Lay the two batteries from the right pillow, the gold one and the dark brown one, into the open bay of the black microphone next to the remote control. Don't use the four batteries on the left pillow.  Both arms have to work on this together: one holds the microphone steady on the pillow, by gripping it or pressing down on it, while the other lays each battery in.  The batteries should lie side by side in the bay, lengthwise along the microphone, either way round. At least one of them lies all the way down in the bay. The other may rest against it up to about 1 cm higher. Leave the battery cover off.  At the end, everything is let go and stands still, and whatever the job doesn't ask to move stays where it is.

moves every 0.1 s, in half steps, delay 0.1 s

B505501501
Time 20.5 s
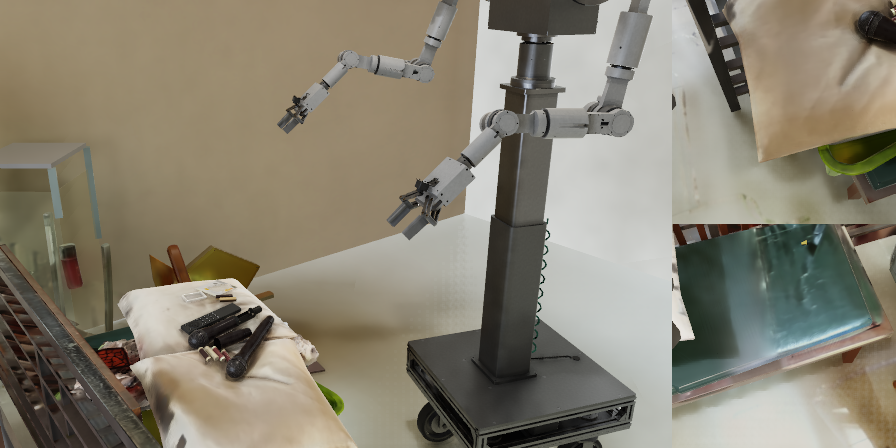C520 R452619813430568478470500595076e584574858 L534632592429566477469501595075e669576634 E500552

R500500494 B510501503
R500500492 B515501504
R500500494 B518502504
B519502504
B519502505
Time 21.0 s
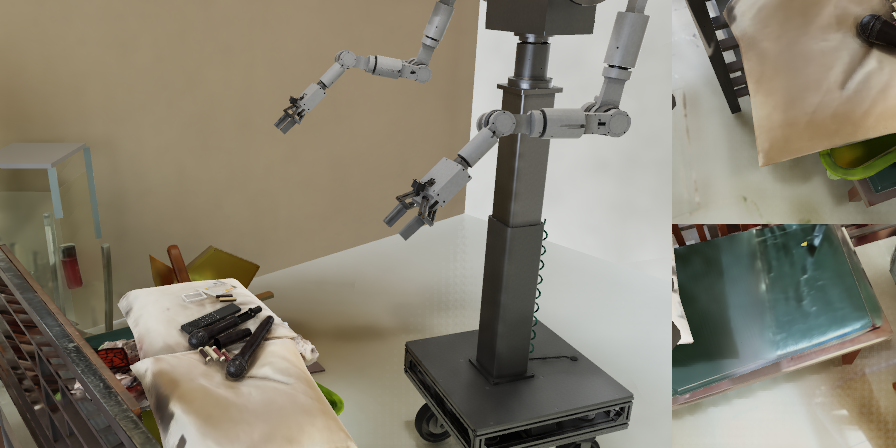C520 R449619811430568478470500595076e580574857 L531632590429566476469501595075e667576633 E500552

B519502505
B520503506
B520503506
B520503505
B520503505
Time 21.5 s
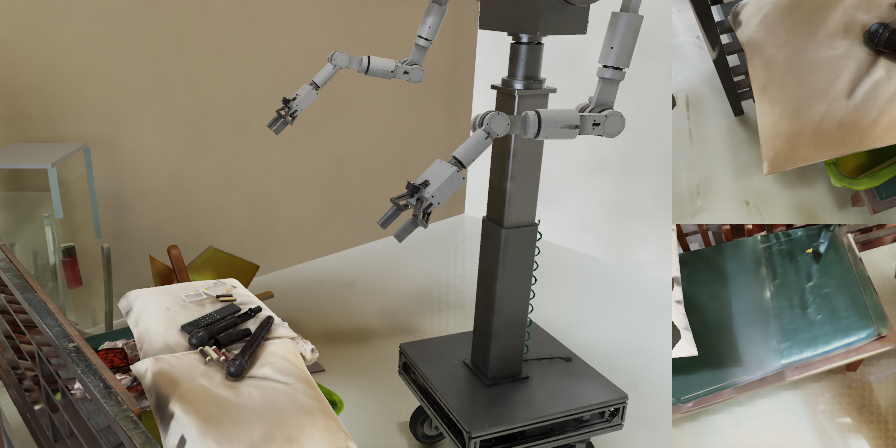C520 R442619806430568477468500595076e574574854 L528632586429566475468501595075e663576630 E500552

B520503505
B520503506
B520503506
B520503506
B519503506
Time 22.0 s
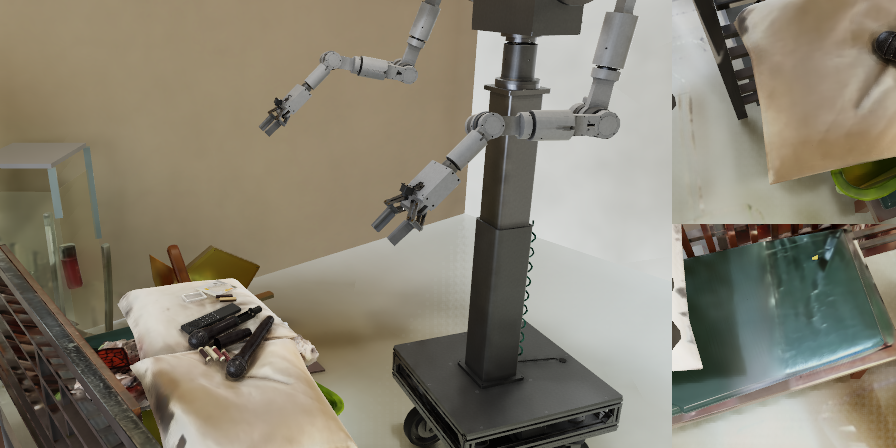C520 R436619801430568476467500594076e567574850 L524632582430566475467501594075e658576628 E500552

B519503505
B519503505
B519503505
B520503506
B520503506
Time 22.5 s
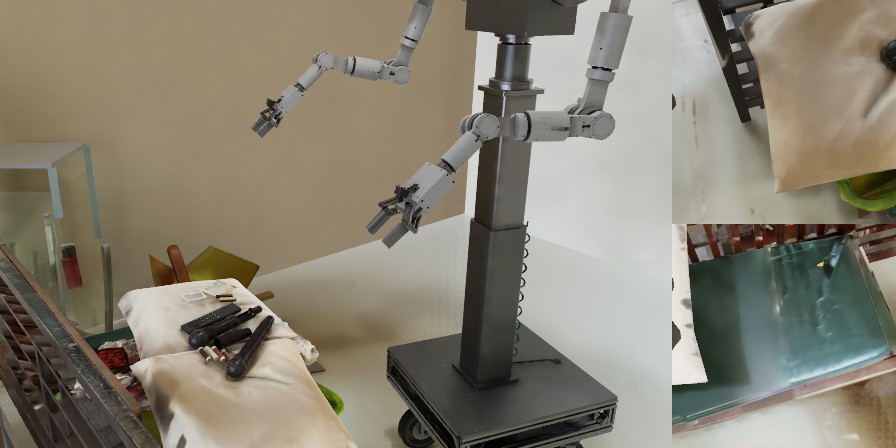C520 R430619796431568475466500594076e560574847 L521632578430566474465501594075e655576626 E500552

B520503506
B520503506
B520503505
B520502505
B520502505
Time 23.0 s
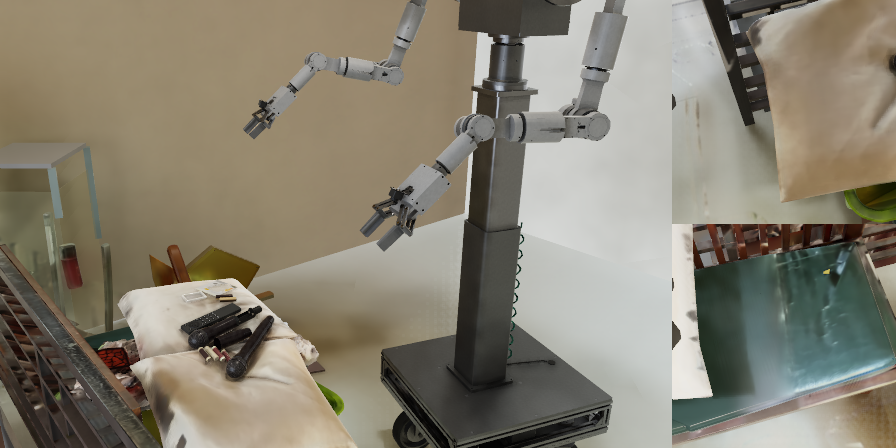C520 R424619791431568474465500594076e553574843 L517632574430566473464501593075e651576623 E500552

B520502506
B519503506
B519503506
B519503506
B520503505
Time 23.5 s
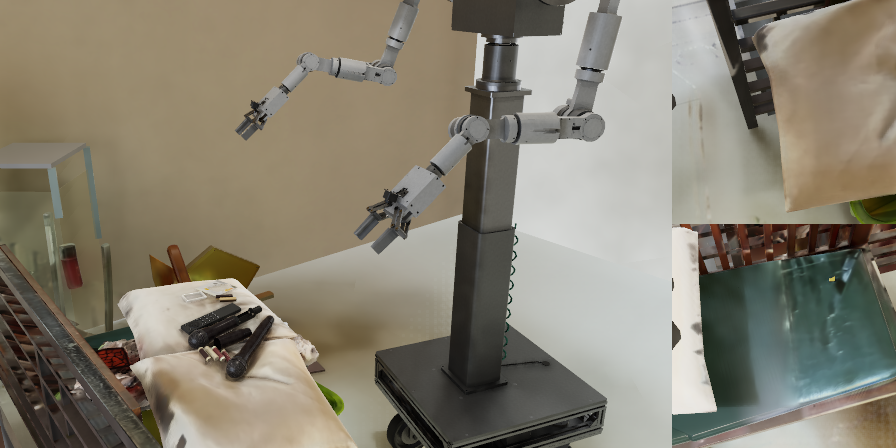C520 R418619785431568473464500593076e547574839 L514632570431566472463501593075e647576621 E500552

B520503505
B520503505
B520503506
B520503506
B520503506
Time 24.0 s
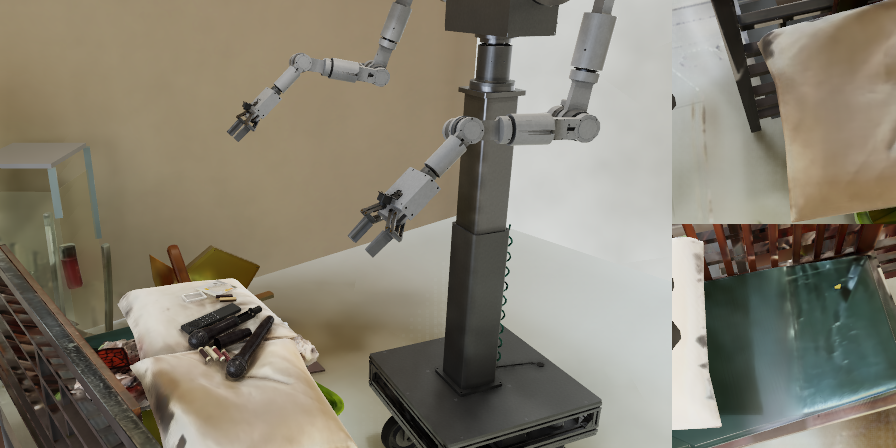C520 R412619780432568473462500593076e540574835 L511632566431566471462501592075e643576618 E500552

B520503506
B520503505
B520503505
B519503505
B519503506
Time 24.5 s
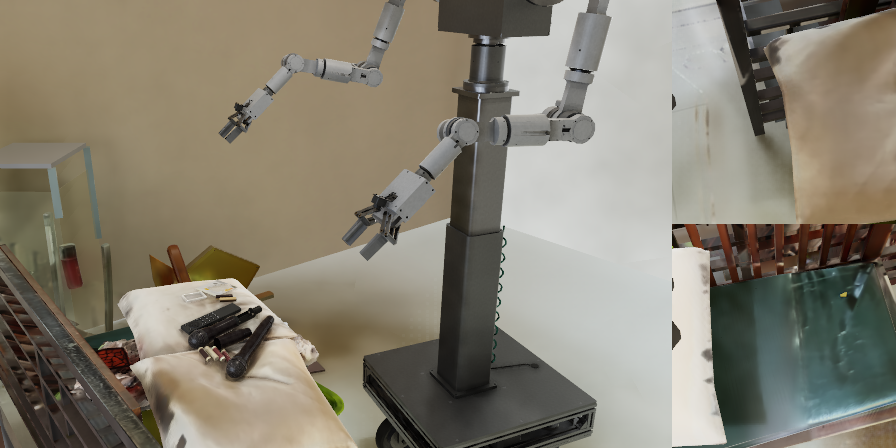C520 R406619775432568472461500592076e533574832 L508632561431566470461501592075e639576616 E500552

B519502506
B520502506
B520502506
B520503505
B520503505
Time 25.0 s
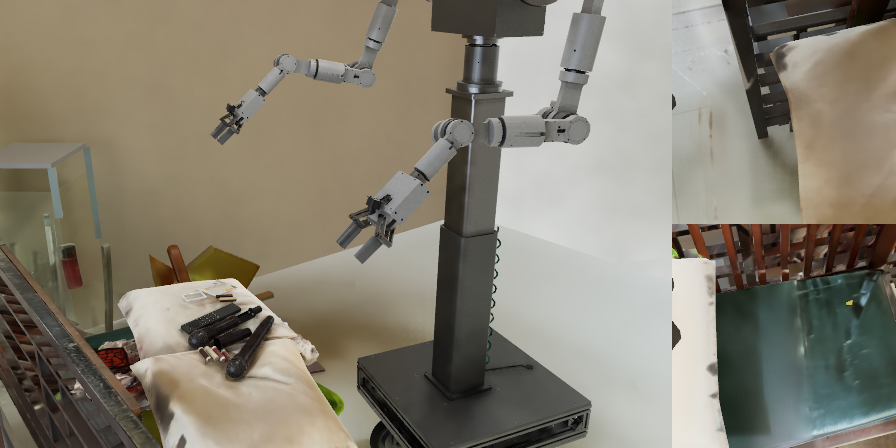C520 R400619769432568471460500592076e527574828 L505632557432566469459501591075e635576613 E500552

B520503505
B520503506
B520503506
B520503506
B520503506
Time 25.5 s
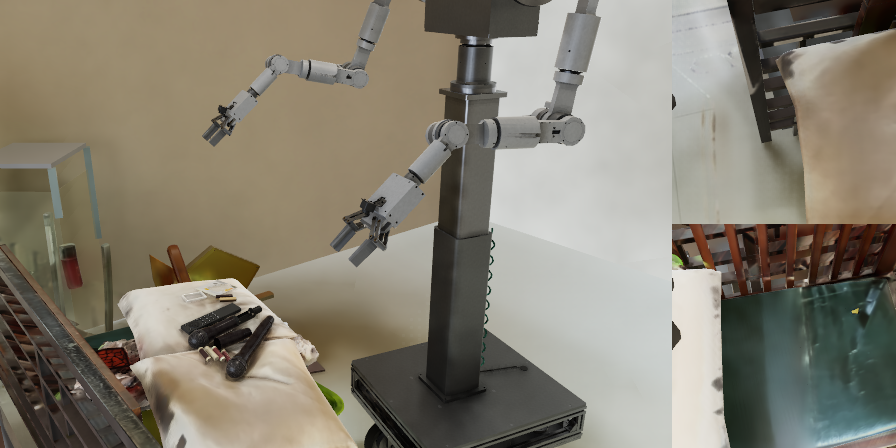C520 R394619763433568470459500591076e520574824 L502632553432566468458501591075e631576611 E500552

B520503505
B520503505
B519503506
B519502506
B519502506
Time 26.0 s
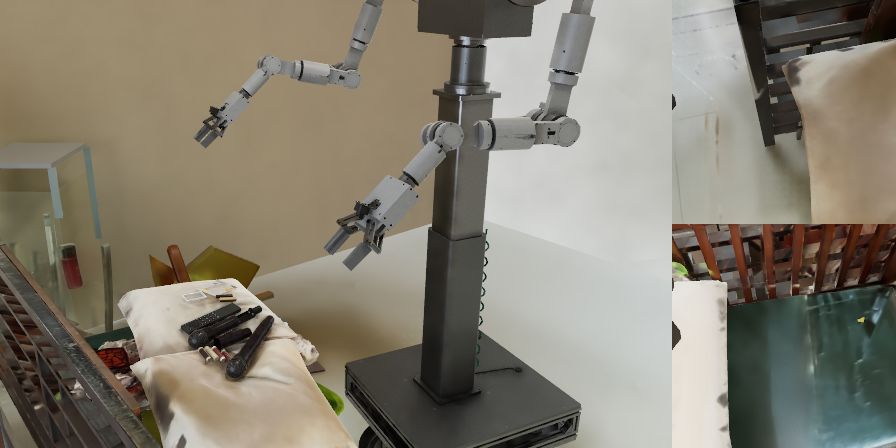C520 R389619757433568469458500591076e514574819 L499632548433566468457501590075e628576608 E500552

B520502505
B520503505
B520503505
B520503506
B520503506
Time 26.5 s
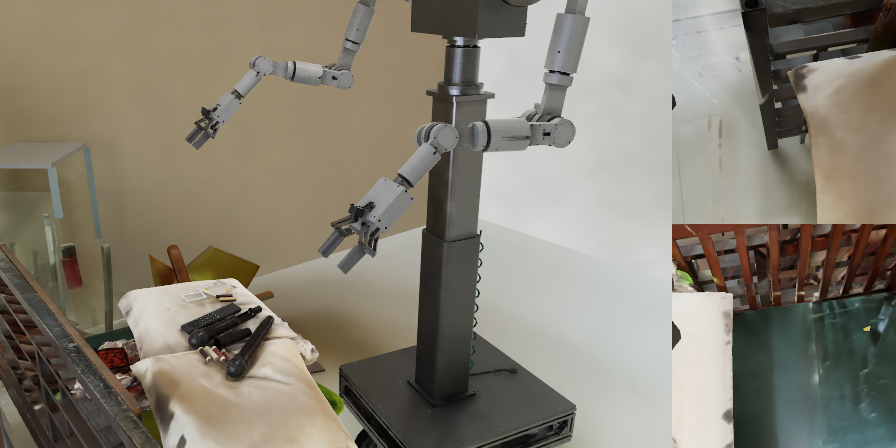C520 R383619752434568468457500590076e507574815 L496632544433566467456501590075e624576605 E500552

B520503506
B520503506
B520503506
B520503505
B520502505
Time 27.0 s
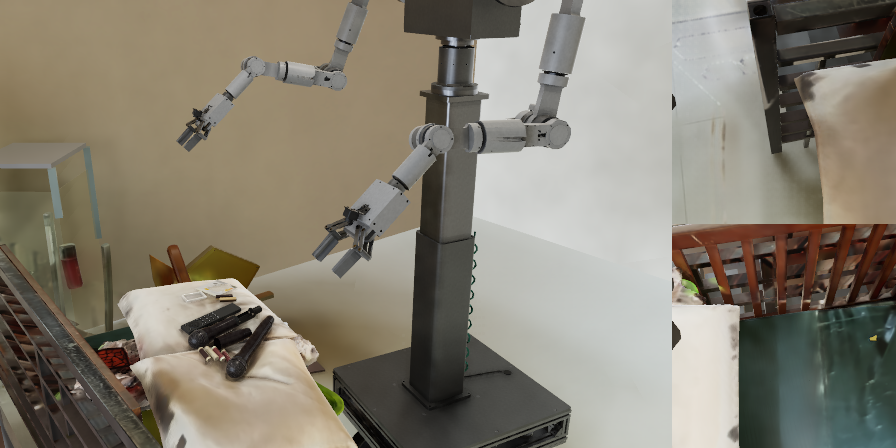C520 R378619746434568467455500589076e501574811 L493632540433566466455501589075e620576602 E500552

B520502505
B520502506
B520503506
B520503506
B520503506
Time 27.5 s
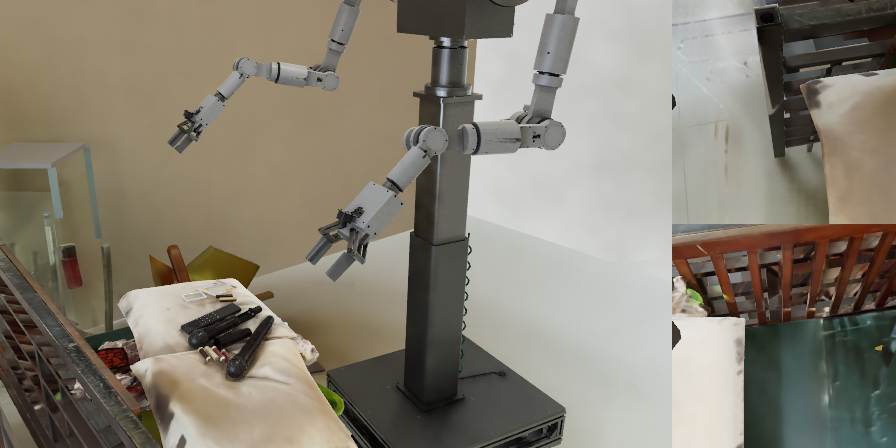C520 R372619740434568467454500589076e495574807 L490632535434566465454501589075e617576600 E500552

B520503505
B520503505
B520503505
B520503506
B520502506
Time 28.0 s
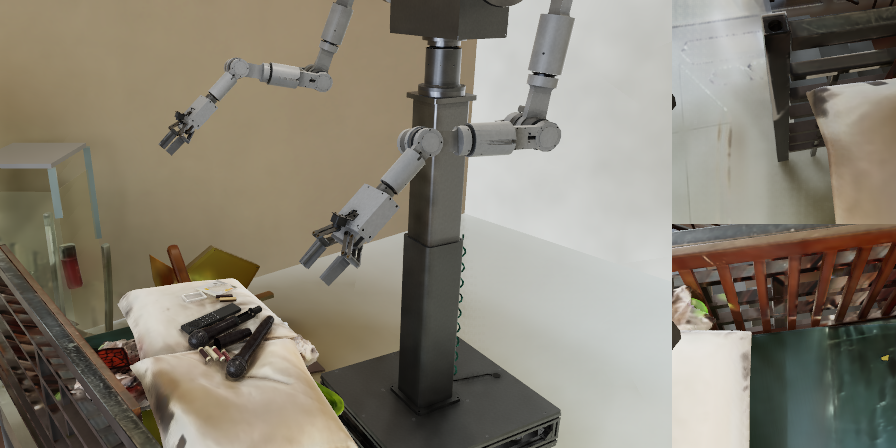C520 R367619734435568466453500588076e488574802 L487632531434566464453501588075e613576597 E500552

B519502506
B519502506
B520503505
B520503505
B520503505
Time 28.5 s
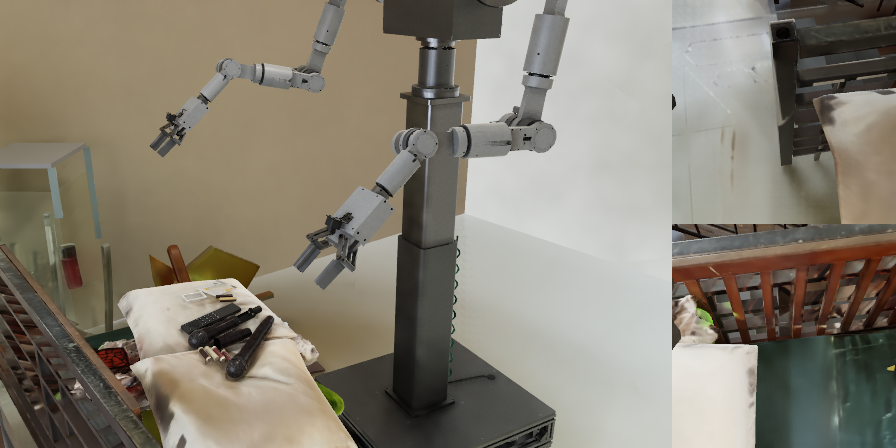C520 R362619728435568465452500588076e482574798 L485632526435566463451501587075e610576594 E500552

B520503506
B520503506
B520503506
B520503506
B520502505
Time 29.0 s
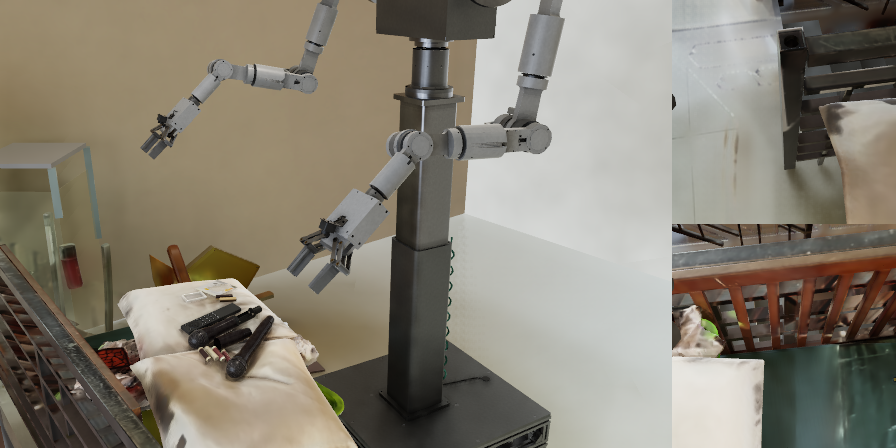C520 R356619722436568464451500587076e476574793 L482632522435566462450501587075e606576591 E500552

B520502505
B520502505
B520503506
B520503506
B520503506
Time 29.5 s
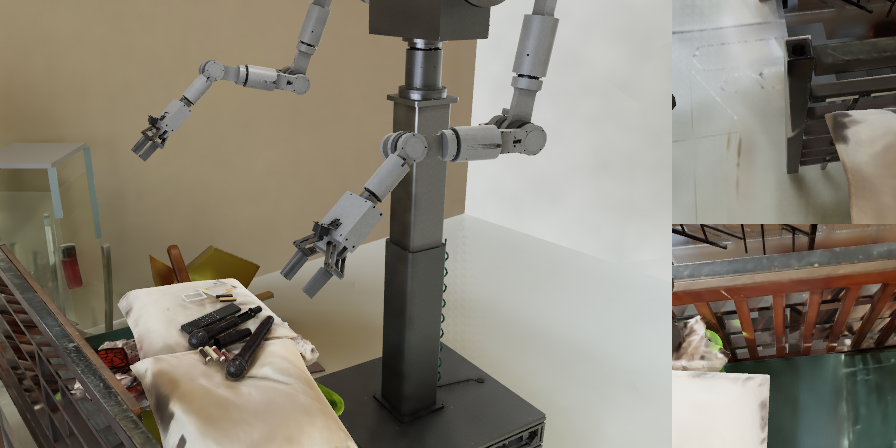C520 R351619716436568463450500586076e470574788 L479632517436566462449501586075e602576588 E500552

B520503506
B520503505
B520502505
B520502505
B515502504
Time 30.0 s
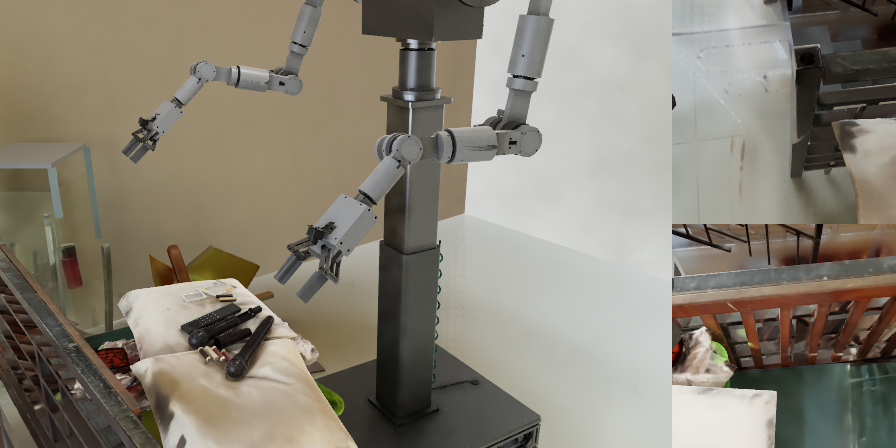C520 R346619709437568462449500586076e465574784 L477632512436566461448501586075e599576585 E500552

B510502503
B505502502
hold
hold
hold
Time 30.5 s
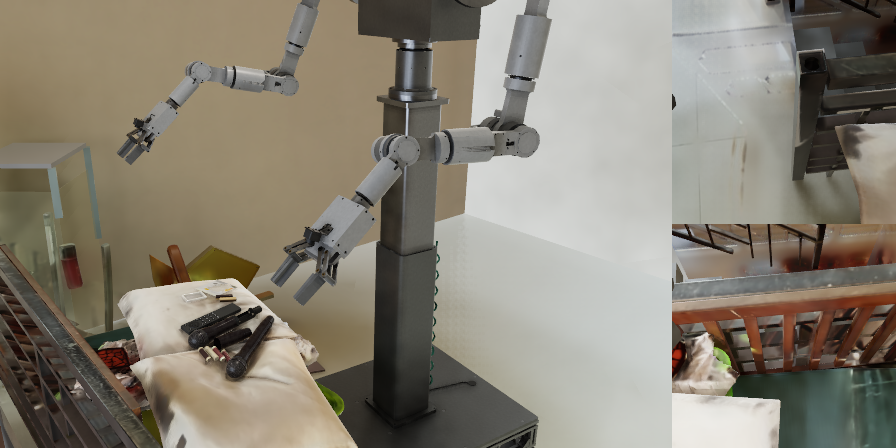C520 R345619707437568462448500586076e462574782 L476632511436566460448501585075e598576584 E500552

hold
R507500497503496499500 L494498513500504500500
R512500496504494498500 L489496526500508500500
R528500489508488495500 L476492556500516500500
R541498483512482496500 L463486581500524500500
R556498477518476494500 L452484602500530500500
R568498473521470492500 L450482614500532500500
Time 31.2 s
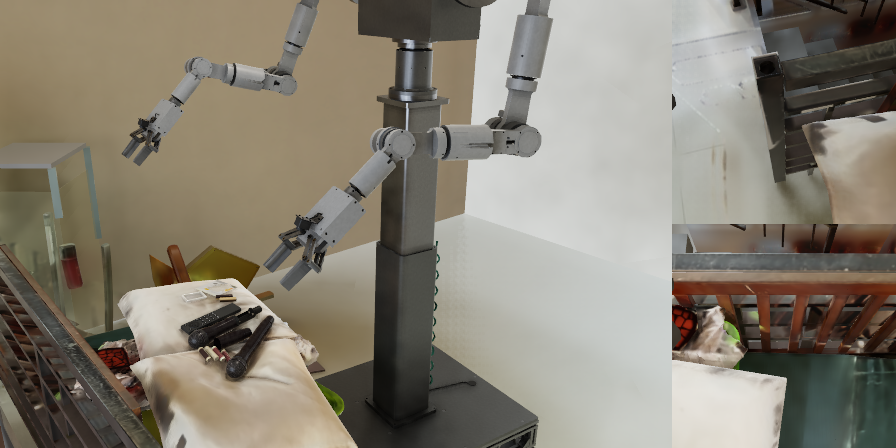C520 R354620703445574461437494577076e459573782 L468628528430566472464501593075e598575582 E500552

R577498469523466488500 L448482618501532498500e493494470
R582498468525464489500 L446482617501534498500e485492463
R582496468525464489500 L447480615500536500500
R583496466525462489500 L445478619500534500500
R583496466525462489500 L446480617500534500500
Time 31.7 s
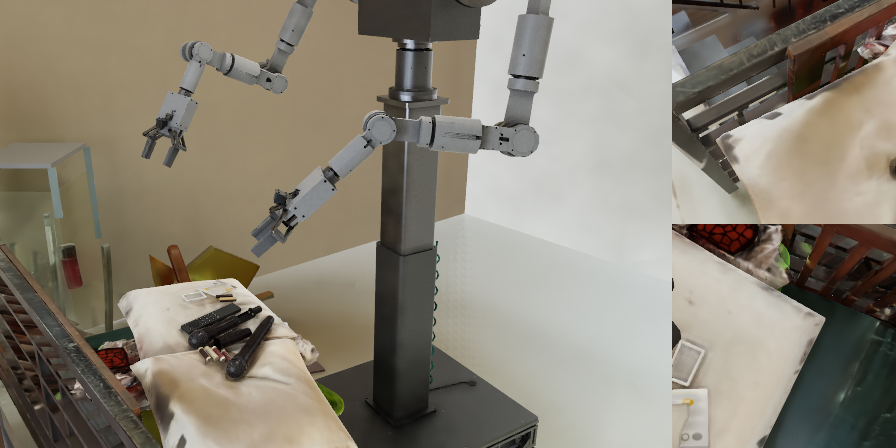C520 R376619695467588465414487549076e451571778 L454625560426567496495501600075e593574576 E500552

R583496466525464489500 L444478616500534500500
R582494465525464489500 L444476616500534500500
R581494467525462489500 L446478617500534500500
R581494467525462489500 L445476619502534501500
R581494467525464489500 L444478616500534500500
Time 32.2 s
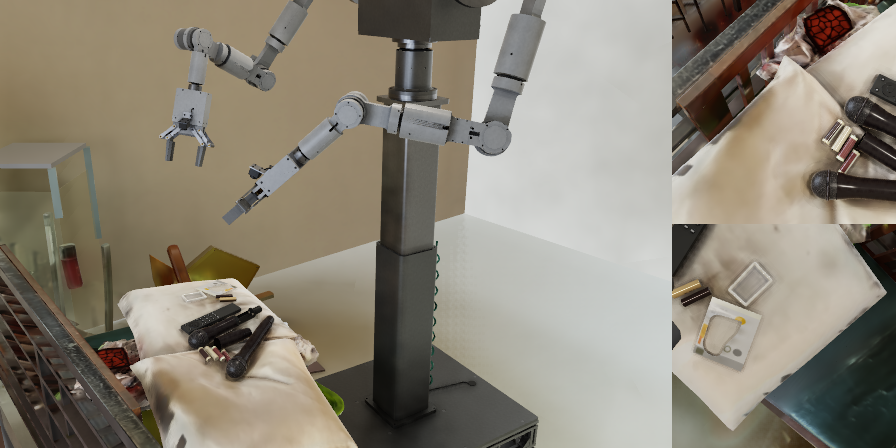C520 R398618687487597479401489512076e444566764 L439619593429567520528500596075e577571572 E500552

R575494468522468490500 L443476617500534500500
R566496472520472491500 L444476616500534500500
R556496478516474493500 L448478609500530500500
R549496481515478495500 L454480599502528501500
R540498484512484496500 L461482579502524501500
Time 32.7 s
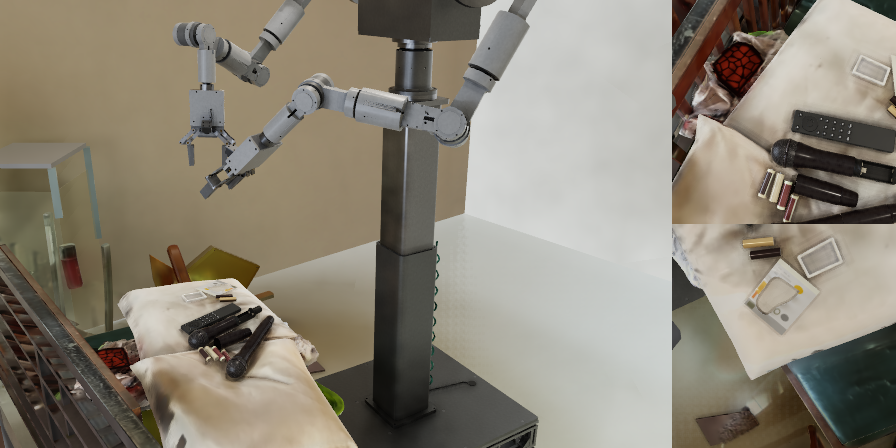C520 R416618680498600495401497484076e441561749 L426615622438568540556501583075e556564573 E500552

R529498487509486496500 L467484562501516498500
R520498491507490497500 L479490543500512500500
R513498494504494498500 L488492528500508500500
R505498499 L496496511
hold
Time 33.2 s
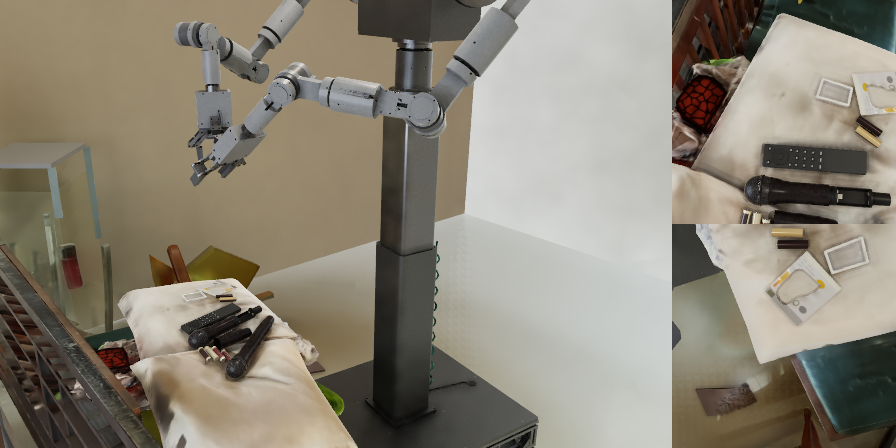C520 R421618678501600501403501477076e442559743 L421613632443568546563500578075e545560575 E500552

hold
hold
R500514500e502516501 L500514500e503516499
R501528498e502530501 L500528500e502530501
R501536498e502536501 L500536500e503536499
R500536500e501536503 L500536500e503536499
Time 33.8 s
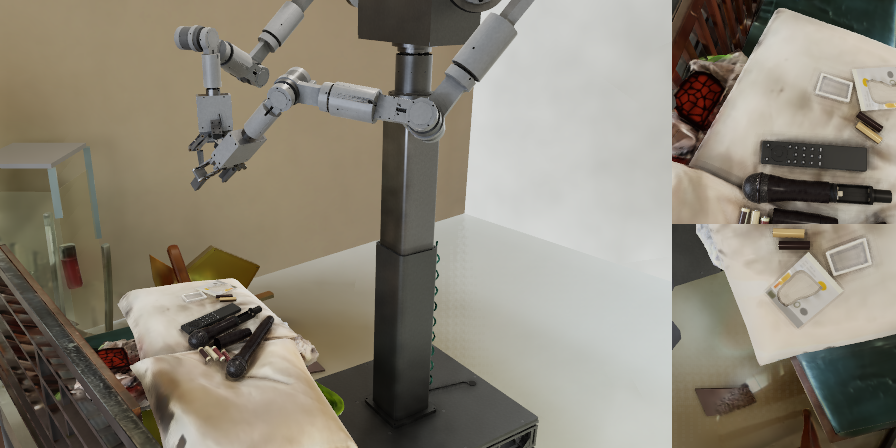C520 R421622678501600501403501477076e442563743 L421617632443568547563500577075e545564575 E500552

R500536500e501536503 L501536498e503536499
R500534500e501536503 L500536500e503536499
R500534500e501536503 L500536500e503536499
R500536500e501536503 L500536500e503536499
R500536500e501536503 L500536500e503536499
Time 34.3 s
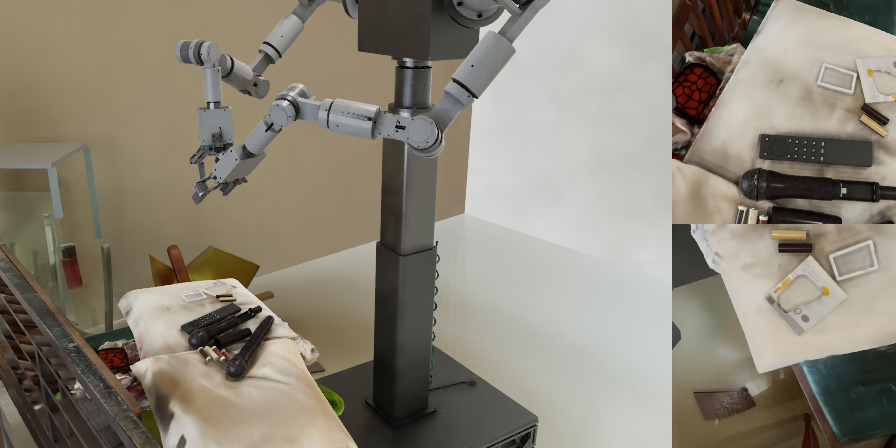C520 R421631678501600501403501477076e442571743 L421625632443568547563500577075e545572575 E500552

R500534500e501536503 L500536500e503536499
R500534500e502536501 L501536498e503536499
R500536500e501536503 L501534498e503536499
R500536500e499536502 L500534500e503536499
R500534500e501536503 L500536500e501536498
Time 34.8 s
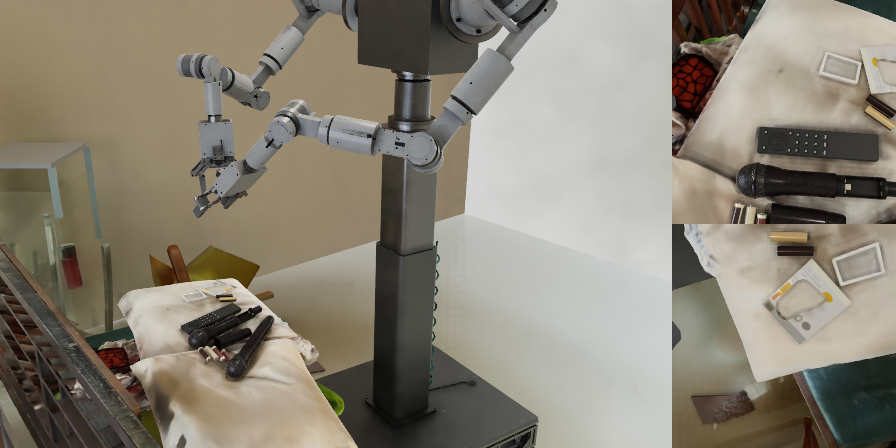C520 R421639678501600501403501477076e442580743 L421634632443568547563500577075e545581575 E500552

R500536500e502536501 L500536500e503534499
R500536500e502534501 L500536500e503534499
R500534500e499536502 L500536500e503536499
R500534500e499536502 L500536500e503536499
R498536499e501536503 L500536500e503536499
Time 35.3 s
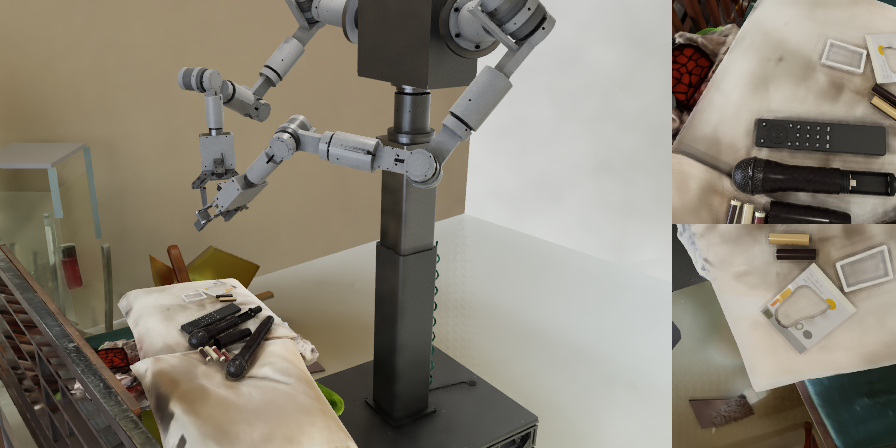C520 R421648678501600501403501477076e442589743 L421643632443568547563500577075e545590575 E500552

R498536499e502536501 L500534500e503536499
R500534500e501536503 L500534500e503536499
R500534500e501536503 L500536500e503536499
R500536500e501536503 L500536500e503536499
R500536500e501536503 L500536500e503536499
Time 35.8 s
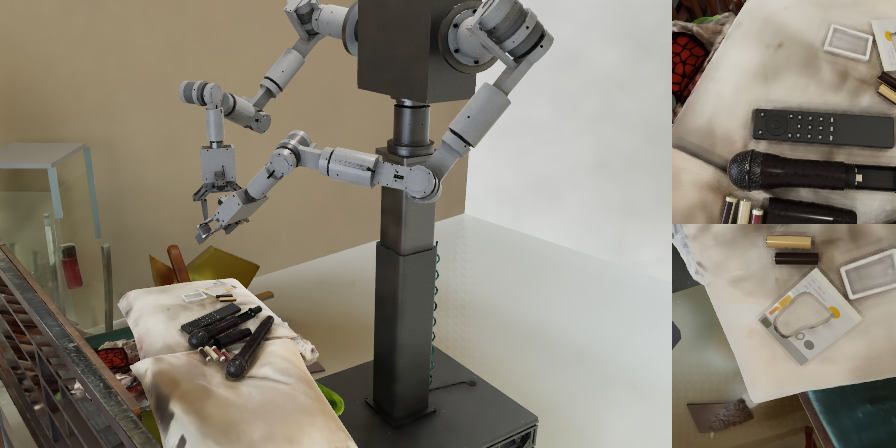C520 R421657678501600501403501477076e442598743 L421652632443568547563500577075e545598575 E500552

R500534500e501536503 L501536498e503536499
R500534500e502536501 L501534498e503536499
R500536500e502536501 L500536500e503536499
R500536500e501536503 L500536500e500536500
R500534500e499536502 L500534500e503536499
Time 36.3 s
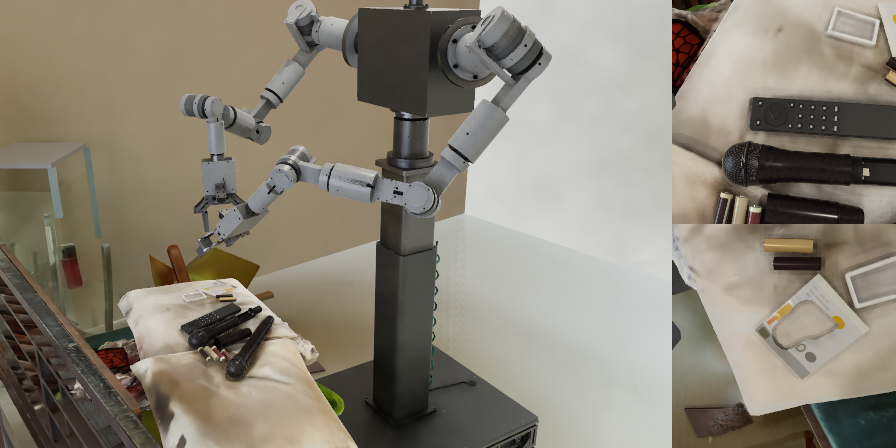C520 R421666678501600501403501477076e442606743 L421660632443568547563500577075e545607575 E500552

R500534500e499536502 L500536500e503536499
R498536499e502536501 L500536500e503536499
R500536500e502536501 L500536500e503534499
R500534500e501534503 L500534500e503534499
R500534500e499536502 L500534500e503536499
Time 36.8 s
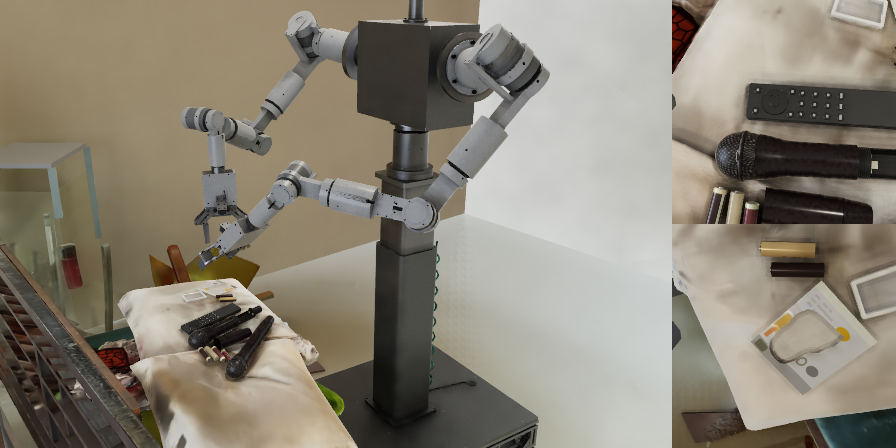C520 R421674678501600501403501476076e442615743 L421669632443568547563500577075e545616575 E500552

R500536500e499536502 L500536500e503536499
R500536500e502536501 L500536500e503536499
R500534500e502536501 L500536500e503536499
R500536500e499536502 L500536500e503536499
R500536500e499536502 L500534500e503536499
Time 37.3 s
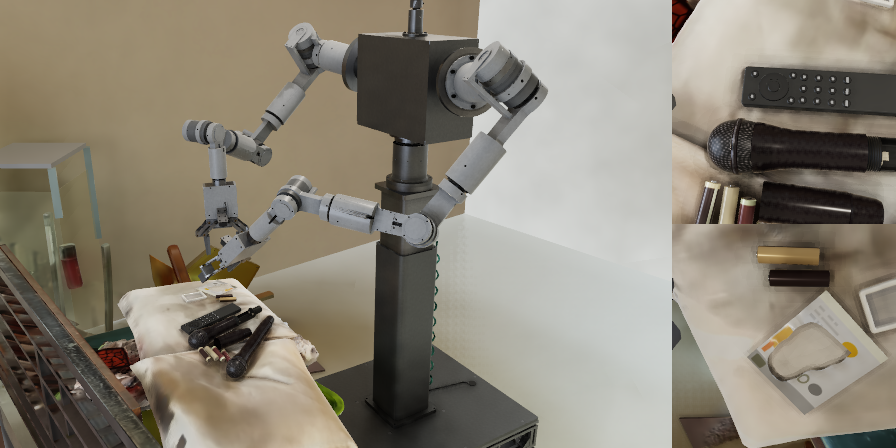C520 R421683678501600501403501476076e442624743 L421678632443568547563500577075e545625575 E500552

R498534499e502534501 L500536500e503536499
R500534500e502536501 L500536500e503536499
R500536500e501536503 L501536498e503536499
R500536500e501536503 L501534498e503536499
R500534500e501536503 L500534500e503536499
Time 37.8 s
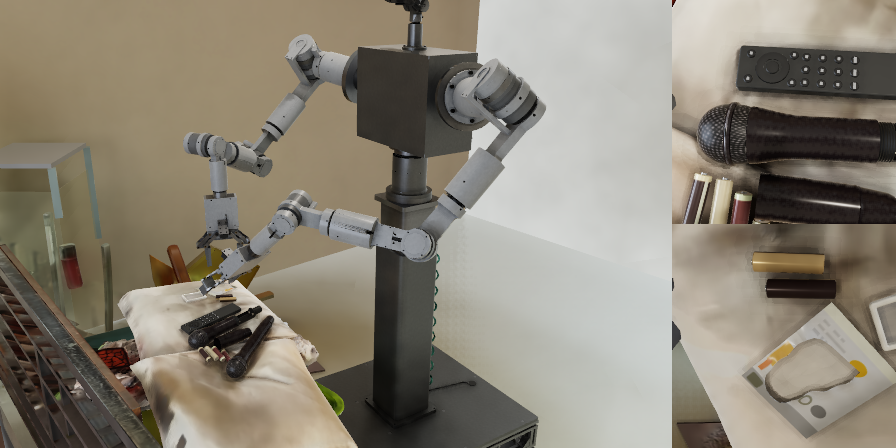C520 R421692678501600501403501476076e442632743 L421687632443568547563500577075e545633575 E500552

R500536500e499536502 L500536500e501536498
R498524499e501524503 L500524500e503524499
R498510499e502512501 L500512500e502512501
R500504500e501506503 L500506500e503506499
R500506500e499508502 L500506500e501508498
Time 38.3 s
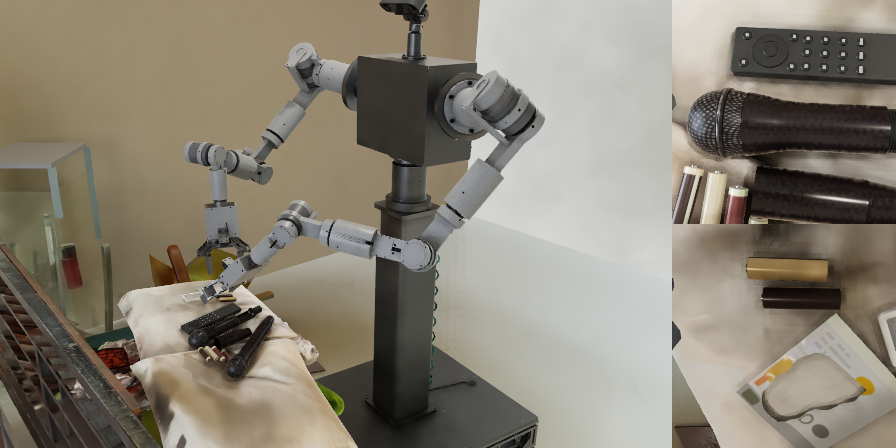C520 R421697678501600501403501476076e442637743 L421691632443568547564500577075e545638575 E500552

R500506500e499510502 L500506500e501510498
R500506500e500510500 L500504500e501512498
R500508500e501510503 L500506500e501508498
R500504500e501506503 L500506500e501506498
R500504500e499508502 L500506500e501508498
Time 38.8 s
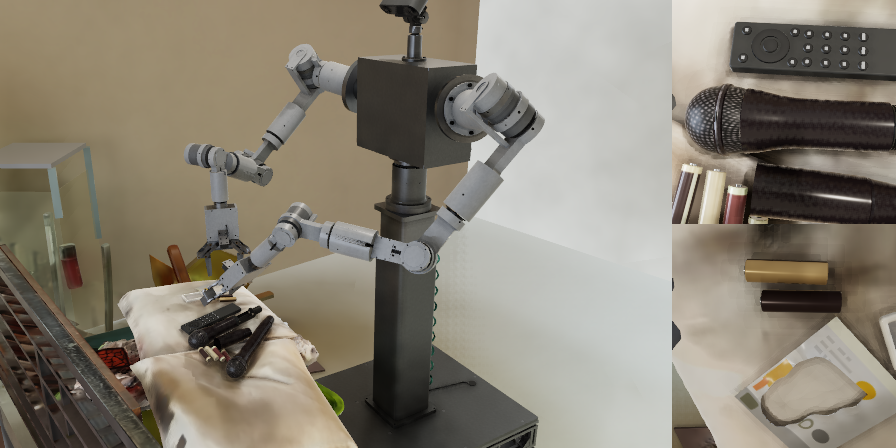C520 R421698678501600501403501476076e442639743 L421693632443568547564500577075e545639576 E500552

R500506500e499510502 L500504500e501510498
R499506502e499512502 L500506500e502512497
R499506502e501510503 L500508500e501510498
R500506500e500506500 L500506500e503508499
R500506500e500508500 L500504500e503508499
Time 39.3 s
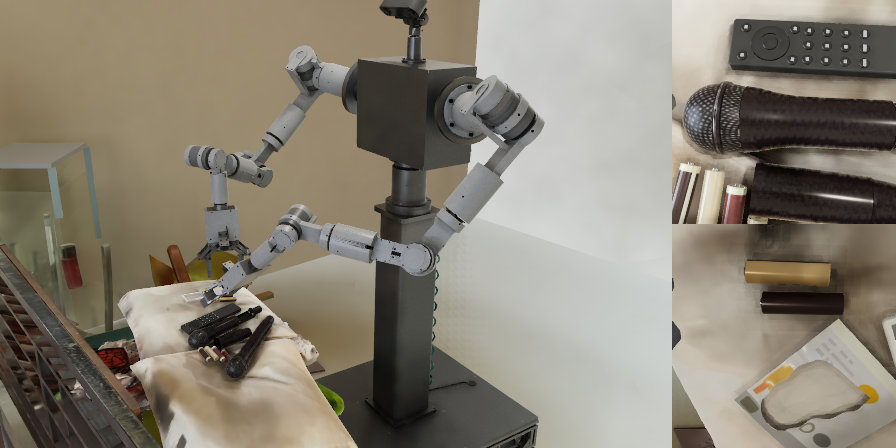C520 R421699678501600501403501476076e442640743 L421694632443568546564500577075e545640576 E500552

Re500506500 Le502508497
Re498506499 Le502508497
Re498506499 Le502508497
Re498506499 Le502508497
Re498506499 Le502508497
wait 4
R499502502 L496510502500500500489
R498506503 L494518506500500500489
R495512509 L492520509502500501477
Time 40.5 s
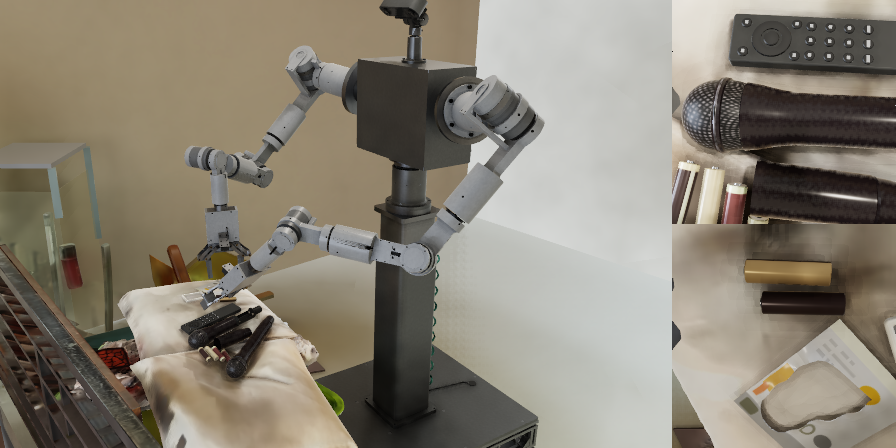C520 R421700678501600501403501476076e442640744 L420696632443568546563500577064e545640576 E500552

R493516512 L489524510501500503486
R491522518500500500495 L489526510500500500477
R489526519499500502495 L489526510500500500486e487490499
R491526515500500500494 L489524510500500500477e488490497
R493524515 L490524508500500500487
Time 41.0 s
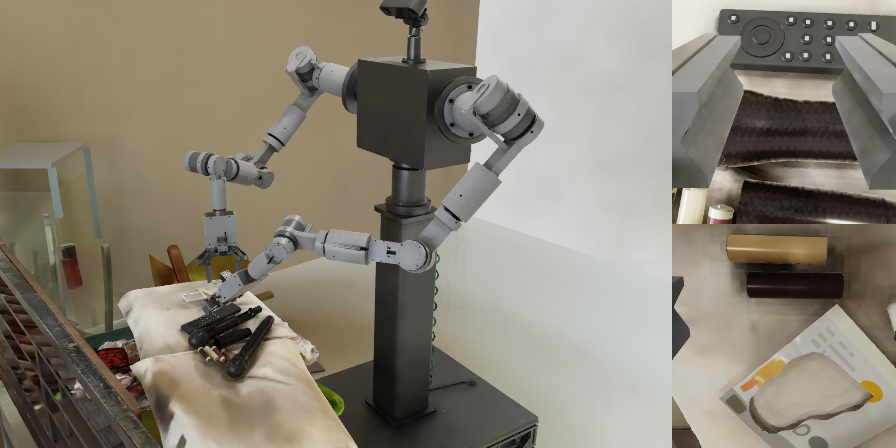C520 R418706682500600501403500476070e442642748 L418703636443567547564499577028e543639579 E500552

R497522510 L493526508500500500482
R497520505 L494528506500500500491
R499518502 L495526504500500500491
R499518502 L497528505
R499512502 L498524503500500500493
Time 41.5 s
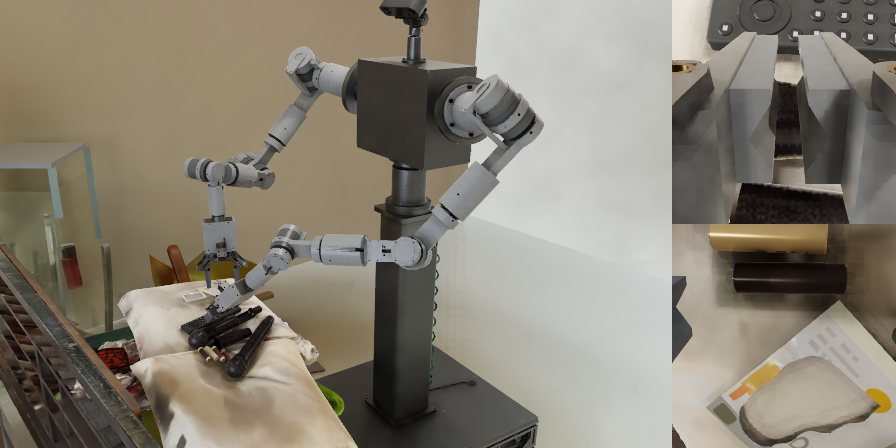C520 R418711683501600500403501476070e443643750 L416710636443568547563500577003e541638581 E500552

R500506500 L500518500e494494491
L499508502e496494488
hold
hold
hold
